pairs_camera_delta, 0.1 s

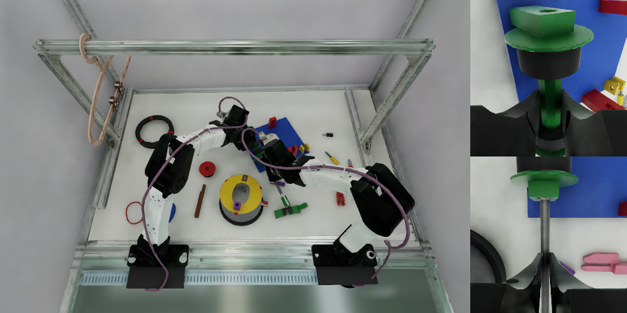R 132 57 1013, -21 -9 97, 92 -36 16, 10. L 73 -53 1089, 40 0 92, 75 -58 -33, 22. Camera 969, -4 -51 -86

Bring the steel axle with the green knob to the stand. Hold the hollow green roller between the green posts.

R: position x=-2 y=-3 z=+0 rotation rx=-3.0 ry=+0.7 rz=-0.9 grip=-10 | L: position x=+0 y=+0 z=+0 grip=-13
